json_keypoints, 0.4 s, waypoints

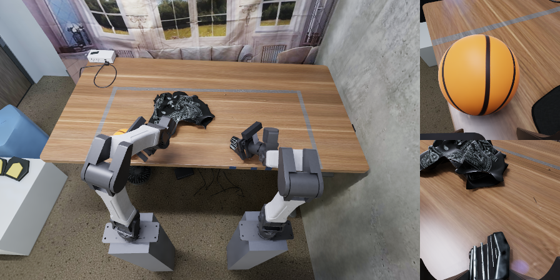R 353 -186 15, 65 57 -50, 65 -76 -1, 53. L 334 238 39, 37 69 -62, 89 -45 3, 74. Camera -187 -11 887, 56 -3 -83, -2 -100 3
{"right": {"points": [274.5, -254.4, 74.9, 329.2, -158.8, 15.0, 376.7, -213.7, 14.6]}, "left": {"points": [289.0, 156.0, 113.7, 375.6, 216.9, 40.2, 292.0, 259.7, 37.2]}}

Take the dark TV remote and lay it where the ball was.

{"right": {"points": [273.2, -254.9, 79.0, 324.1, -154.2, 19.0, 381.3, -220.6, 20.2]}, "left": {"points": [286.2, 179.9, 101.1, 370.0, 243.6, 26.7, 286.3, 286.5, 28.6]}}
